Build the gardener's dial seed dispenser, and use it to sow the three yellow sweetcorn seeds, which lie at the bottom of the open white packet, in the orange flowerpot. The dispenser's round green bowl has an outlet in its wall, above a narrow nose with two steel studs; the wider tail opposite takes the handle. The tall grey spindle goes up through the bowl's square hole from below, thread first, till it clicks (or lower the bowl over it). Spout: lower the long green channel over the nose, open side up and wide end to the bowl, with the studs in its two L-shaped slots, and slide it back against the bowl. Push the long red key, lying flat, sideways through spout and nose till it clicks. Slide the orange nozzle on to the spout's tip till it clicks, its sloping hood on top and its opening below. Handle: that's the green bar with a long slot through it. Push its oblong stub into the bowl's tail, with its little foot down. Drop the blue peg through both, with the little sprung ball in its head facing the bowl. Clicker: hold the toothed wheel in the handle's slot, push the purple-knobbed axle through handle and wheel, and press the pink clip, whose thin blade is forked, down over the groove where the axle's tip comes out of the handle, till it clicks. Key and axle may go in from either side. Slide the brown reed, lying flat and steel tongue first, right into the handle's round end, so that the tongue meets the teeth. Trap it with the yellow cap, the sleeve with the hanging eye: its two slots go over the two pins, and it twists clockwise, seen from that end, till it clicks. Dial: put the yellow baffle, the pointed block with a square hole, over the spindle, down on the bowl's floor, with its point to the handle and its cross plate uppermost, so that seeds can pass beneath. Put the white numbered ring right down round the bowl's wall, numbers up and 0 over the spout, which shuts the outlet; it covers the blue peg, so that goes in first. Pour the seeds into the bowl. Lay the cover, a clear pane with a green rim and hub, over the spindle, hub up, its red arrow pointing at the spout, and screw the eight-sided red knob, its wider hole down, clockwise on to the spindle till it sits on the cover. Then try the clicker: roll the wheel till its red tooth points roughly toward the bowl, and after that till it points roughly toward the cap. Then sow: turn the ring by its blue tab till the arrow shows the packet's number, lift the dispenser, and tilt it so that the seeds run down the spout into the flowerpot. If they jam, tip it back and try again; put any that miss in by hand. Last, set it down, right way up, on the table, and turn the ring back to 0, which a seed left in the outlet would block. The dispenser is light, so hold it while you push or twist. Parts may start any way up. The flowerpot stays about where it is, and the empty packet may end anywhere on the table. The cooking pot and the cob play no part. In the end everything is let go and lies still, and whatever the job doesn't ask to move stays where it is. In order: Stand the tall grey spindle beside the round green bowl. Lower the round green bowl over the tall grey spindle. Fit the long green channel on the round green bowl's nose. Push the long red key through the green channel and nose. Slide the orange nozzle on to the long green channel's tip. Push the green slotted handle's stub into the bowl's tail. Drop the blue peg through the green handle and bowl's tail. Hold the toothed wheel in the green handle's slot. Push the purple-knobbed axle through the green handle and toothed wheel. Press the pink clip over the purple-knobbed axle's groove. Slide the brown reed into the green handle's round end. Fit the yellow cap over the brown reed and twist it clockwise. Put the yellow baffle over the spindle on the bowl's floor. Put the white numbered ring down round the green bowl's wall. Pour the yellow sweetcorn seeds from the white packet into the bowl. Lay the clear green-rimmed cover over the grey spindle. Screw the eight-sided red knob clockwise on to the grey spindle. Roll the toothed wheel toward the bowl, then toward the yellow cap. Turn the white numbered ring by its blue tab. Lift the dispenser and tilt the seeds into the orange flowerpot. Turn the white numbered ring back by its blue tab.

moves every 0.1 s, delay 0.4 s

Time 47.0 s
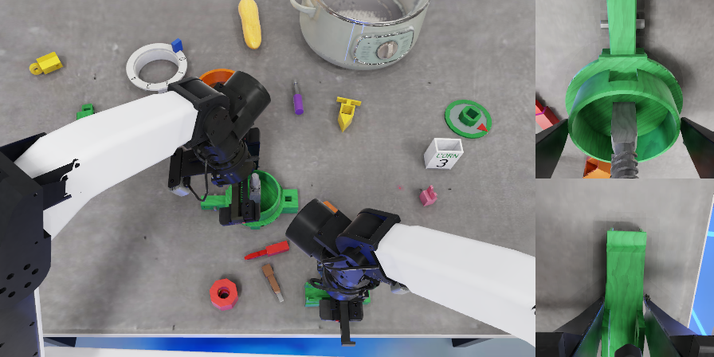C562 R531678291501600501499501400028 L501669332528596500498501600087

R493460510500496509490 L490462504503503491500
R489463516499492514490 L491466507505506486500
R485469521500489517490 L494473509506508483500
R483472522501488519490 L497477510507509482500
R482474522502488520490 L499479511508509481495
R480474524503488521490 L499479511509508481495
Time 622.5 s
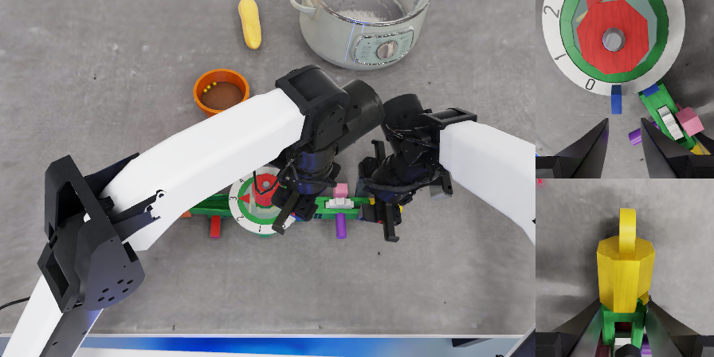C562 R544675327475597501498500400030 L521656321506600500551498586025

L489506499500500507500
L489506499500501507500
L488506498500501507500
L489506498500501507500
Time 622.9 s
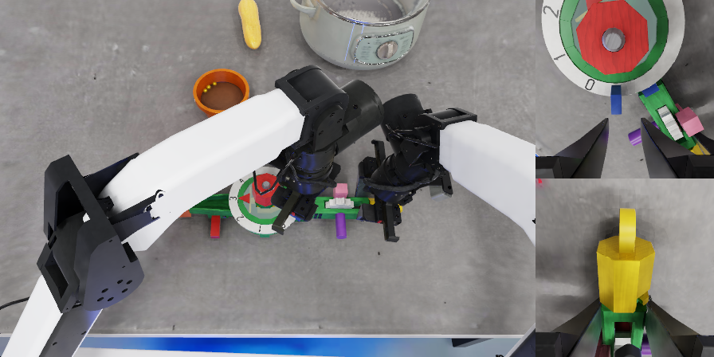C562 R544675327475597501498500400030 L521656321506600500551497586025

L484509498499501509500
L480511497499502511500
L479512497499502512500
L482511498500501511500
L485508499500501509500
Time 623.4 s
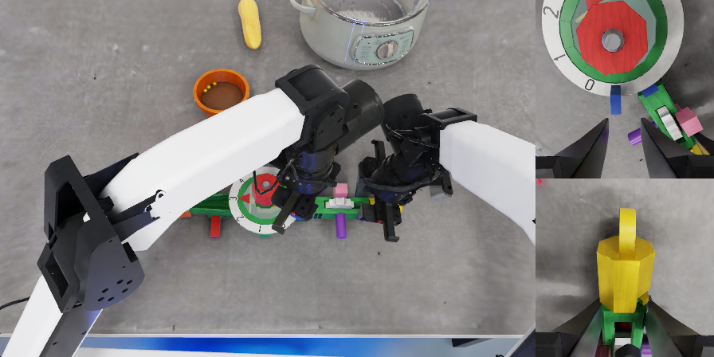C562 R544675327475597501498500400030 L521656321505600500551497586025

L487507499500501508500
L493504499499501504500
L499501500500500501500
L498501499
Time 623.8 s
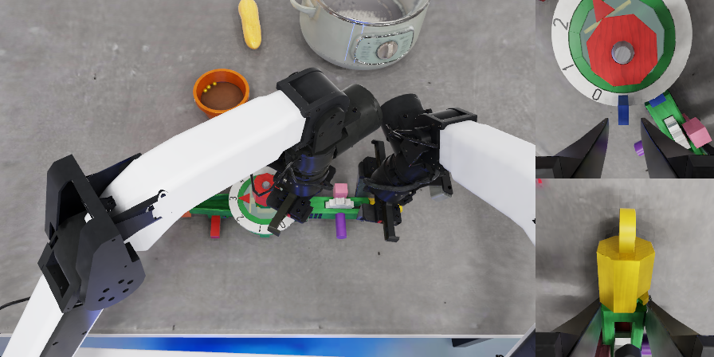C562 R544675327475597501498500400030 L518657321501600500551499586025

L494503499499501503500
L492504498499501505500
L491505498499501505500
L490506498499501506500
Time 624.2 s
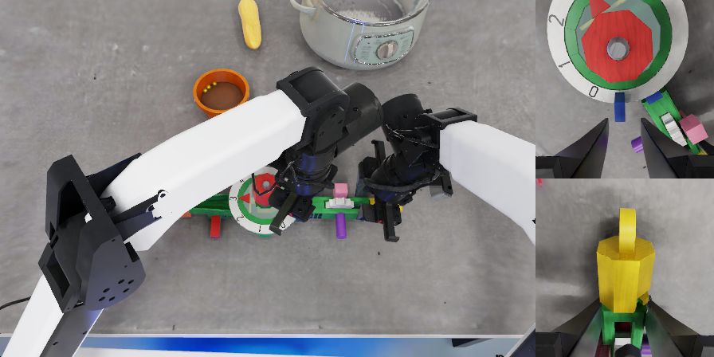C562 R544675327475597501497500400030 L520657322503600500551498586025

L489507498499501506500
L489507498499501506500
L490506498499501506500
L490506498499501506500
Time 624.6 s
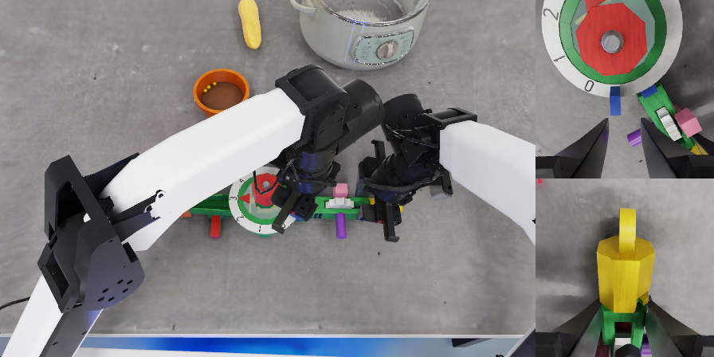C562 R544675327475597501497500400030 L521656322505600501551497586025

L490506498499501506500
L489507497499501506500
L489507497499501506500
L489506498499501506500
L490505498499501506500
L490505498499501506500
L488512498499501506500
L487517497499501506500
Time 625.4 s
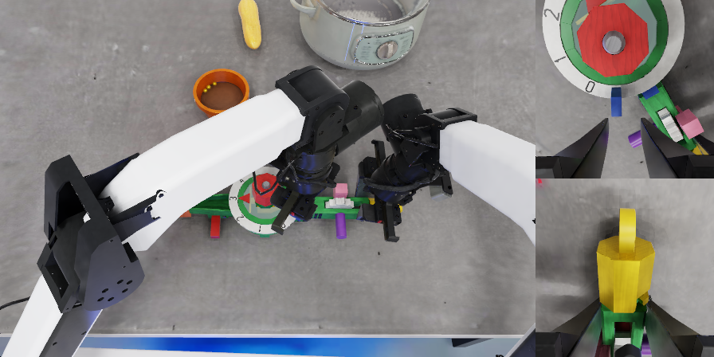C562 R544675327475597501497500400030 L521656322505600500551497586025

L487518498499501506500
L488514499500501505500
L488511499500501505500
L489511499500501505500
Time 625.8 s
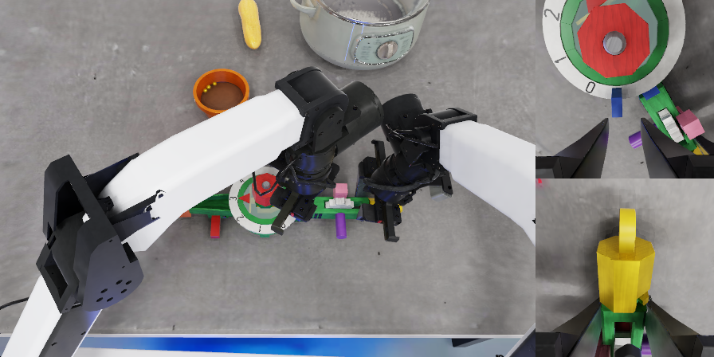C562 R544675327475597501497500400030 L520658321505600500551498586025

L489512499500501505500
L489513499499501506500
L489512500499501506500
L489511499499501506500
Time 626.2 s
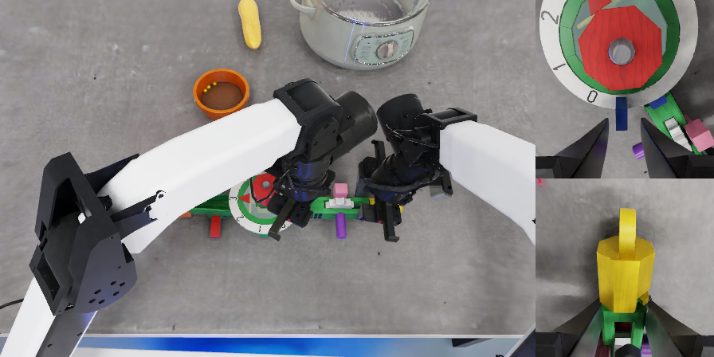C562 R544675327475597501497500400030 L520661321505600500550497586025

L489509499499501506500
L489508498499501506500
L489507498499501506500
L489507498499501506500
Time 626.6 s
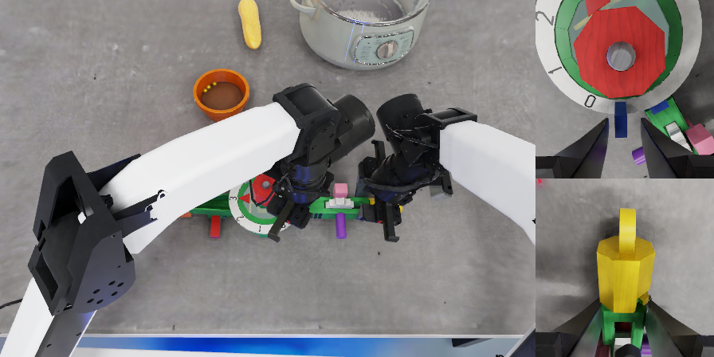C562 R544675327475597501497500400030 L519663321505600500550497586025

L489507498499501506500
L489507498499501506500
L489507498499501506500
L490506499500501505500
L493504500500501503500
L497501500
hold
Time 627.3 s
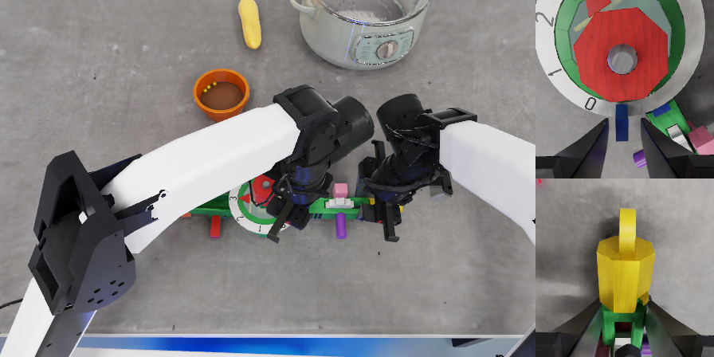C562 R544675327475597501497500400030 L519664321504600500550498586025

hold
hold
L500499500
L501499501
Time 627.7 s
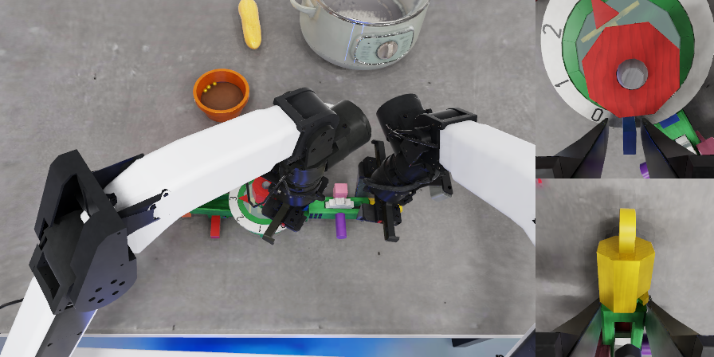C562 R544675327475597501497500400030 L517665321501600499551500586025

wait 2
L500500499500500501475
L500500500500500501475
L500500499500500501488
L500500499500500500492
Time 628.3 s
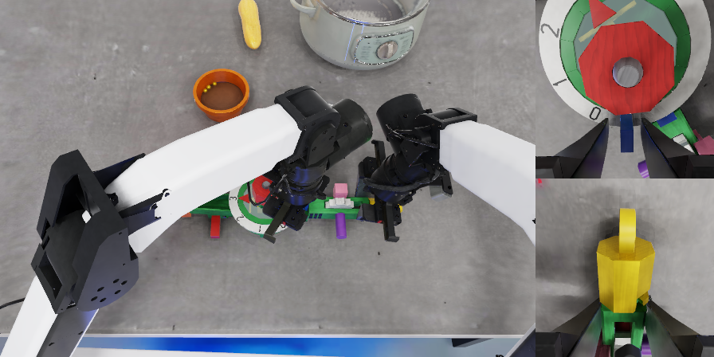C562 R544675327475597501497500400030 L517665321501600500551500586025

L500501499500500500492
L500501499500500500492
hold
hold
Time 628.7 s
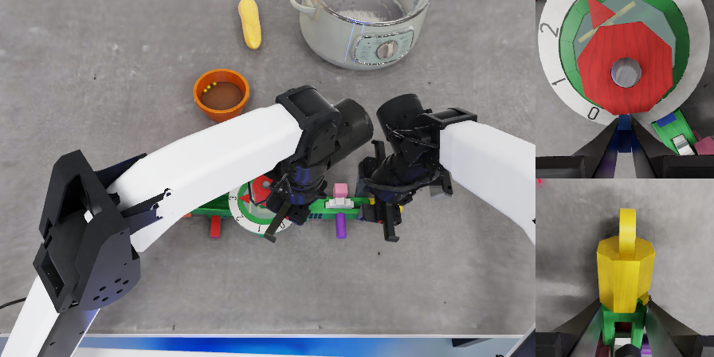C562 R544675327475597501497500400030 L517665321500600500551500586009

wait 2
L498500496500508500492
L496500493500516500492
L493500491500522501492
L492501490499524501492
L491501490499524501492
L491500491499524501492
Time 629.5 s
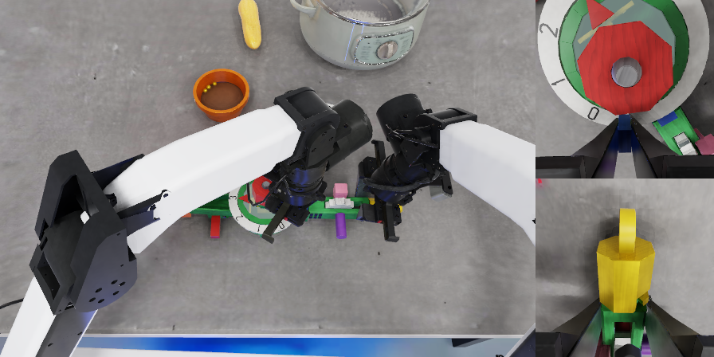C562 R544675327475597501497500400030 L517665321501600500553499585009

L490500491499524501491
L490500492499524501491
L490500493499524501491
L489500493499524501491
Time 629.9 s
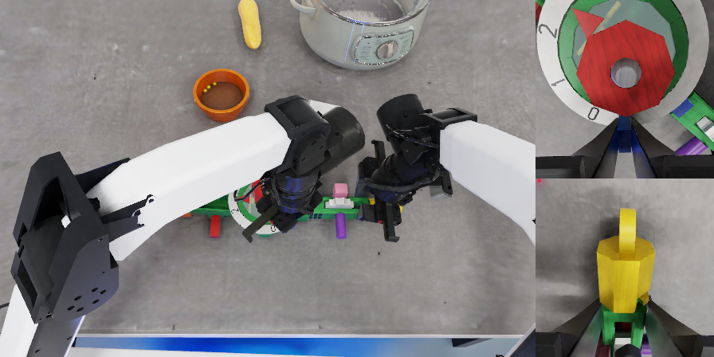C562 R544675327474597501498500400030 L515665318501600500576499565009

L489500494499523500491
L488500495499524500491
L488500496498524501491
L488500496498524501491
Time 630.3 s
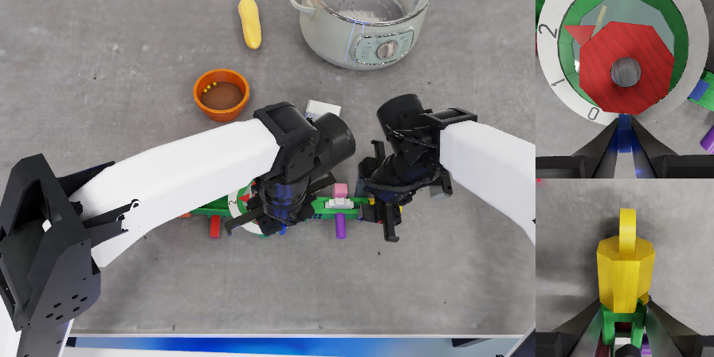C562 R543675327474597501498500400030 L512665316501600500591499541009

L488500497498524500491
L488500498499524500491
L488500499499523500491
L488500500499523500491
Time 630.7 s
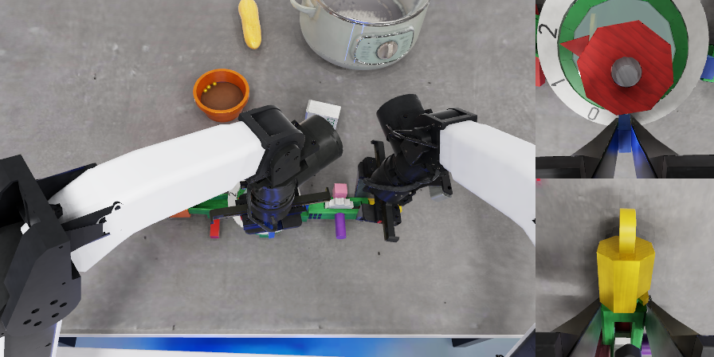C562 R543675327474597501498500400030 L508665314501600500599499514009

L488500501498524500491
L488500502498524501491
L488500502499524500491
L488500503499524500491
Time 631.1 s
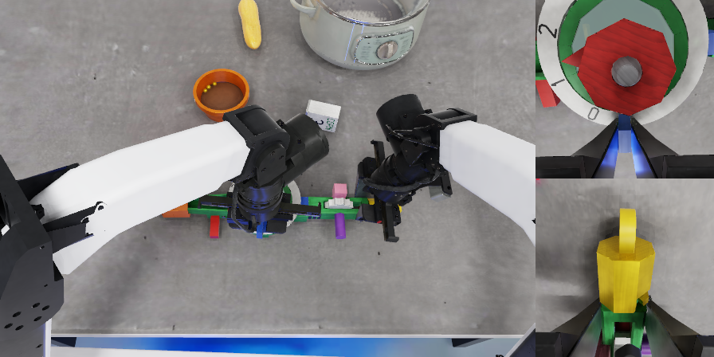C562 R543675327474596501498500400030 L505665314501600500599499487009

L489500504499524500491
L489500504499524500491
L490500505499524500491
L490499506499524500491
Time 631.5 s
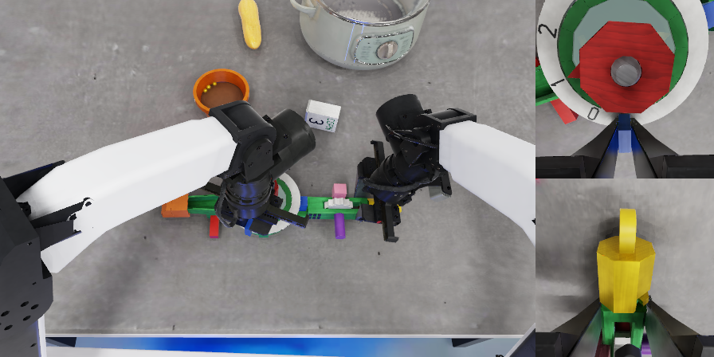C562 R543675327474596501498500400030 L502665315501600499593499463009

L493499504499516500491
L494500503499515500491
L494500504499515500491
L494499504499515500491
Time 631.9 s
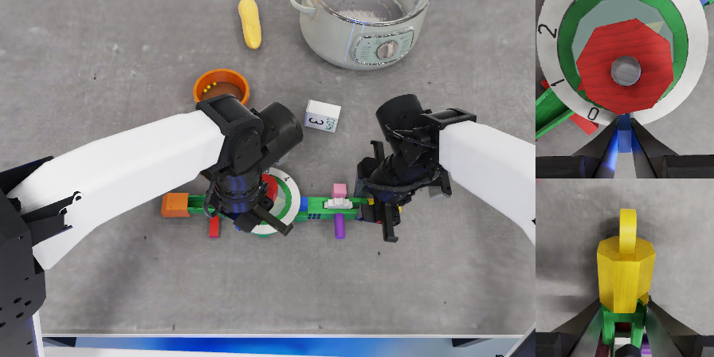C562 R543675327474596501498500400030 L498665316500600499577499436009

L494499505499516500492
L494500505498517500491
L495500505498516500492
L497500503499510500492
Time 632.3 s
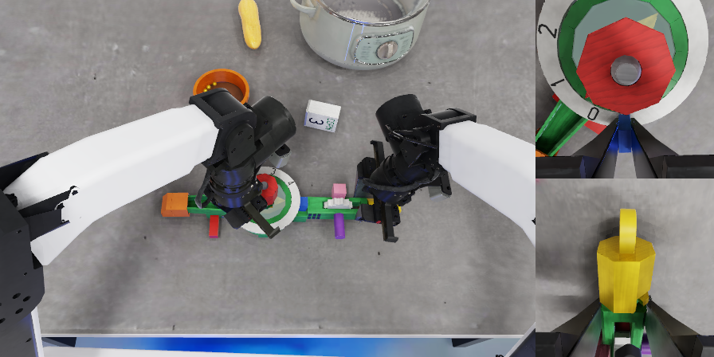C562 R543675327474596501498500400030 L496665318500600499564499423009

L498500500499505500491
hold
hold
hold
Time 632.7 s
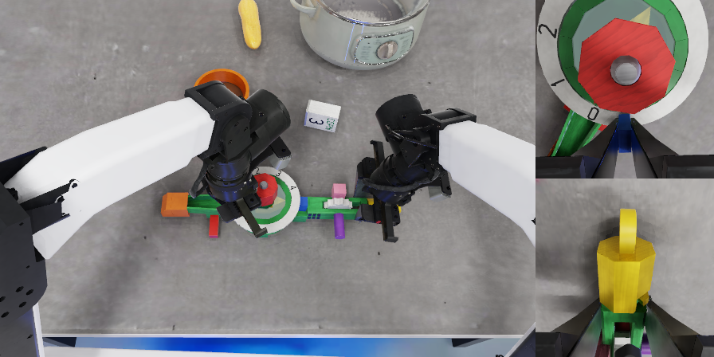C562 R543675327474596501498500400030 L495664320500600499551499414009

hold
L499500499499500500514
L499500499499500500514
L499500499499500500511
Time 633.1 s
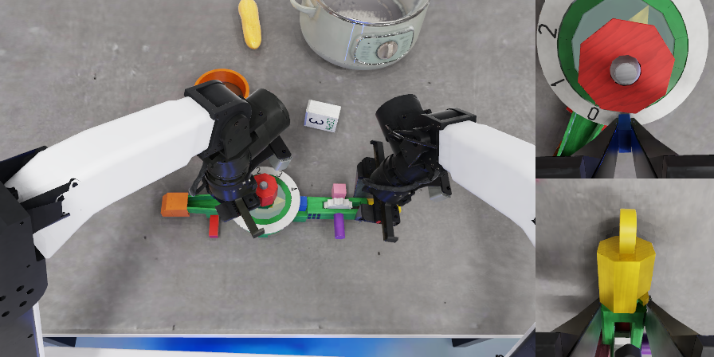C562 R543675327474596501498500400030 L494665320500600499547499412009

L503499502
L503499502
L503498503
L504498503
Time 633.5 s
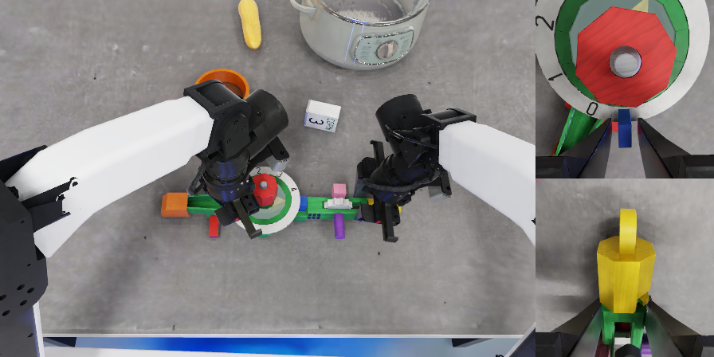C562 R543675327474596501498500400030 L493665319498600497547498412021

R500500499 L504498503
R499500499 L504498503
R499500499500500500514 L504498503
R500500499500500500514 L504498503
R499500499500500500512 L504498502
R495495501 L503498502
R494495501500500504500 L502499501
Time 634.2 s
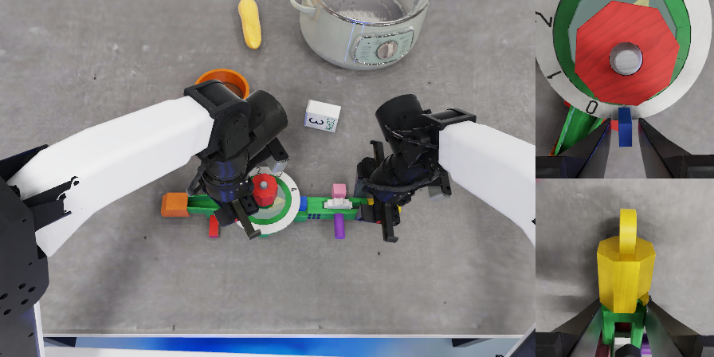C562 R543675327474596501498500400030 L493665319498600497547498412021

R493495501500500504500
R493494501500500504500
R497479500501500504500 L498486500502497499500
R501465500501499504500 L494472501504495499500
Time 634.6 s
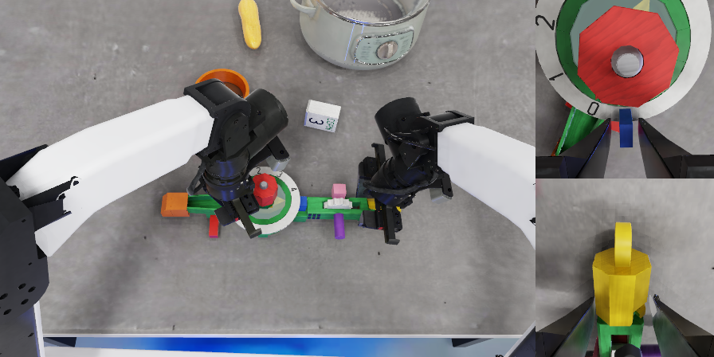C562 R544676326477597500497499400042 L493665320498600497547498412021

R504457499506494503500 L482470501507490498500
R505460496509488502500 L472478500508485497500
R505466495512485500500 L467486500508482497500
R505470496513484499500 L470489502508481496500
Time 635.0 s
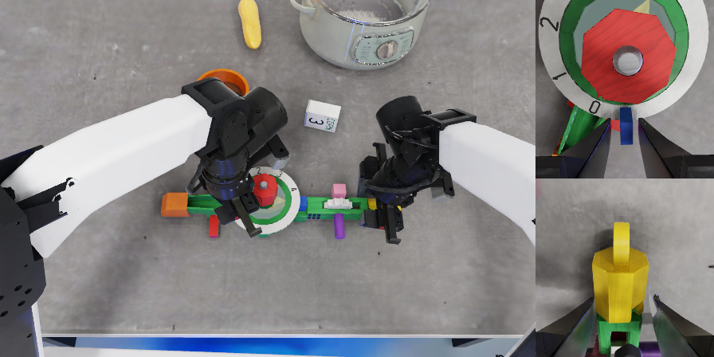C562 R545674326477597500497500400042 L493662320500600499547499412021

R504474496513483499500 L470490502508481495500
R503476497513483499500 L470489503509482495500
R503476497513483498500 L470489503509482494500
R503476498514483497500 L469489503509482494500
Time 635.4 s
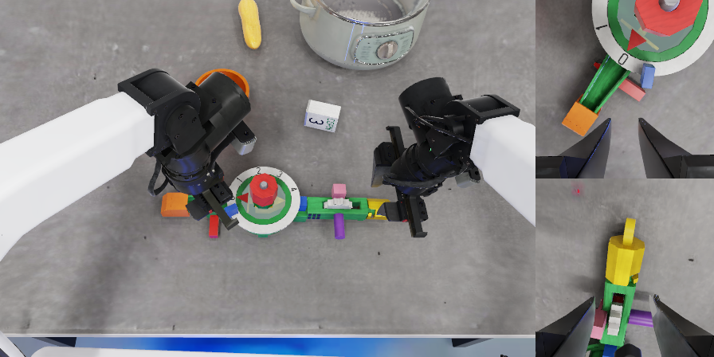C562 R549661325479597509510511401042 L483653319503600508562504422021

R503476498514483497500 L469489502508482493500
R502477497513483496500 L470489502508482492500
R499483498509488499500 L483493502506489495500
R498485498508489499500 L485494502505490495500
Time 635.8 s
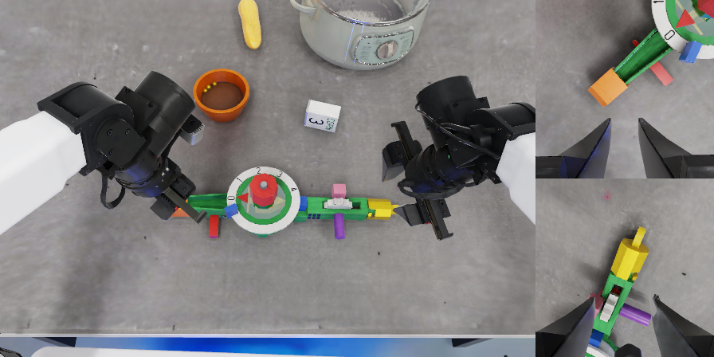C562 R552654324482596520530525408042 L471649320507598519578507438021

R499484498508489498500 L483494502505490494500
R499482500509489498500 L482492502505489494500
R497487500506492500500 L491495502503494496500
R496489500505493501500 L493496502503495496500
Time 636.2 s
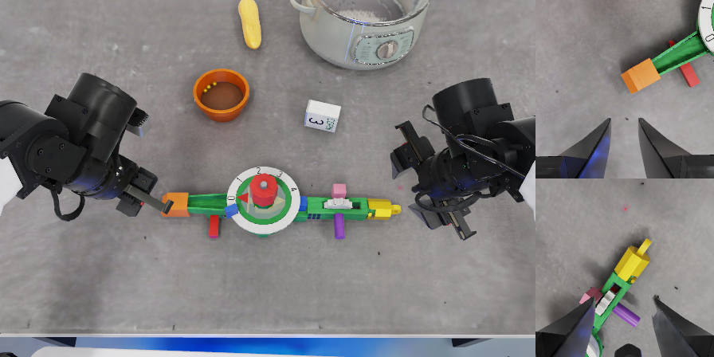C562 R555649323484595528545532417042 L462645321509595529588506453021

R496488499505494501500 L492496501503495496500
R497487500506494500500 L492495501503495496500
R496489500505494500500 L494495502503495496500
R496490499504494501500 L494496502503495497500
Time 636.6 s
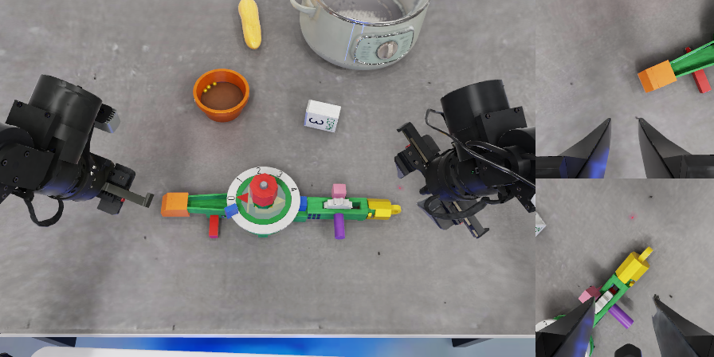C562 R557646322486593533556535425042 L455643321511593534593503464021

R495489499504494501500 L494496502503496497500
R496489499505494501500 L494496501503496497500
R495490500504495502500 L495497501502497497500
R494491501503497503500 L498498502502498498500
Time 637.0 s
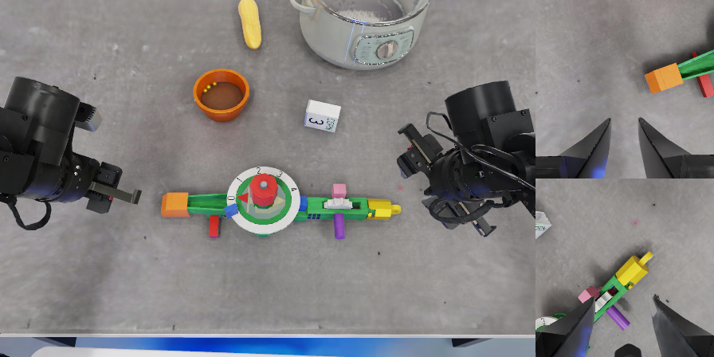C562 R558644322488592536560536429042 L452642321512592536595500469021

R494492501503498503500 L500498502
R494492501503498503500 L501498502
R494492501503498504500 L501498502
R493493502502498504500 L501498502
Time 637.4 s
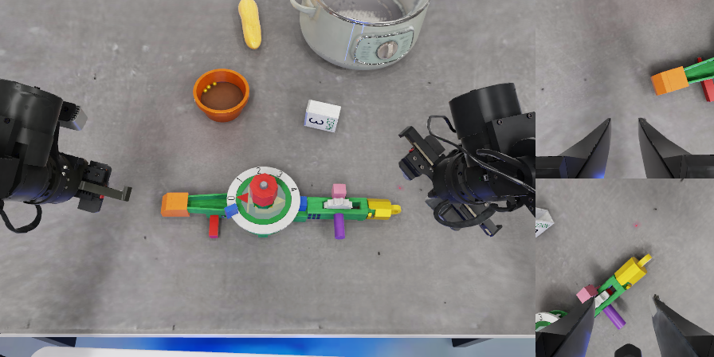C562 R558643321488592538564536432042 L449641321512591539596498474021

R493493502502498504500 L501498501
R493492502503498504500 L501498501
R493491502503498504500 L501498502
R493491502503498504500 L501499502
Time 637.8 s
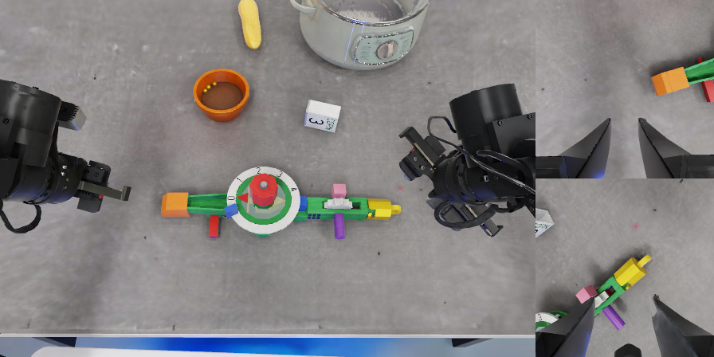C562 R559643321489592538564536433042 L449641321512591539597498474021

R493492502503498504500 L501499502
R493492502503498504500 L501499501
R493492502503498504500 L501499501
R493492502502498504500 L501499501
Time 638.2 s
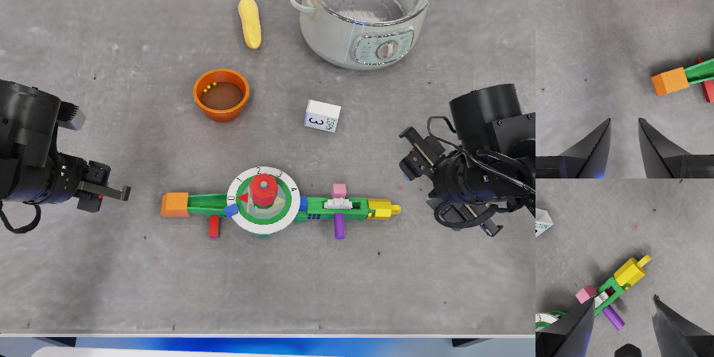C562 R559643321489592538564536432042 L449641321513591539597498474021

R493492502502498504500 L501498502
R494494501502498503500 L501498502
R495494501502498503500 L501499501
R495494501502498503500 L501499501
R495495501501498503500 L501499501
R495495501501499503500 L501499501
R495495501502499503500 L501499501
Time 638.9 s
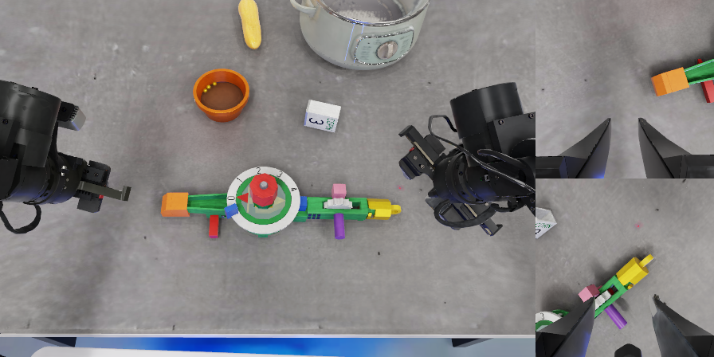C562 R558642321488591539564537433042 L449641321513591539597498474021

R495495501502499503500
R495495501502499503500
R495495501501499503500
R495495501501499503500
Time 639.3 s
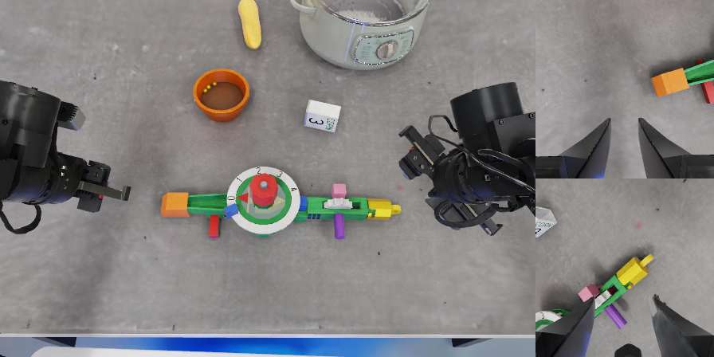C562 R558642321488591539565537433042 L449641321513591540597498474021

R495495501501499503500
R495495501501499503500
R495494501501499503500
R495494501502499503500
